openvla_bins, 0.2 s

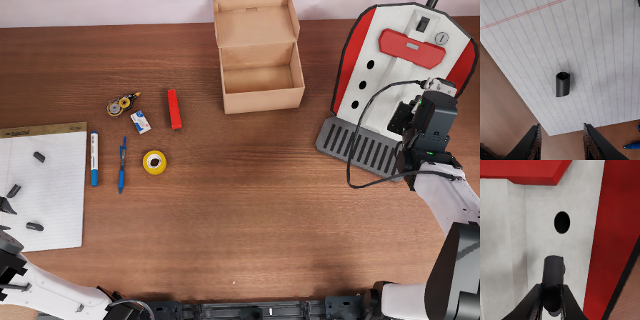R 384 -114 866, 32 -52 79, 92 37 -13, 13. L -489 127 841, 28 36 89, 20 -93 32, 29. Camera 913, 0 -35 -94

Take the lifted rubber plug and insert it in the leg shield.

130 124 132 128 129 128 0 130 128 134 128 129 128 76
